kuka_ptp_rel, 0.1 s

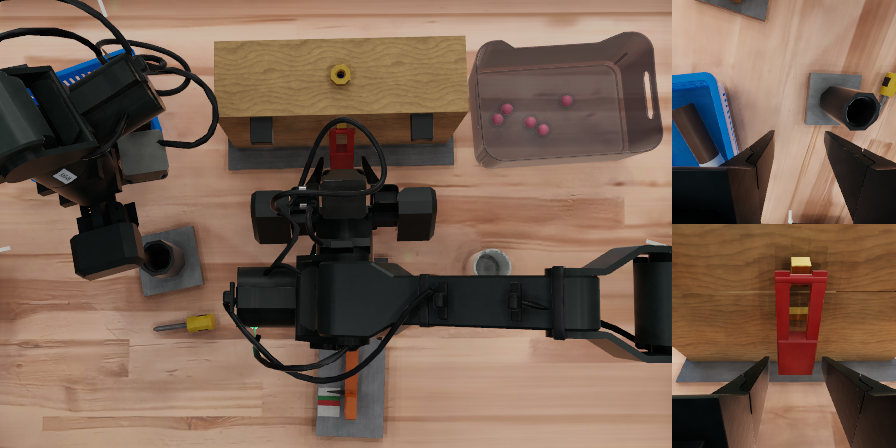R joints -1 136 104 -55 55 87, 147 -5 69, 83 1 -56, 2 -100 1, 40. L joints 32 87 60 -61 10 17, 110 228 94, -12 -11 -99, -96 -24 15, 38. Camera 2 1 858, 11 0 -99, 0 -100 0

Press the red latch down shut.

R: PTP_REL {A1 0.22, A2 -0.04, A3 0.03, A4 -0.47, A5 0.17, A6 0.43}
L: GRIP(37.6)
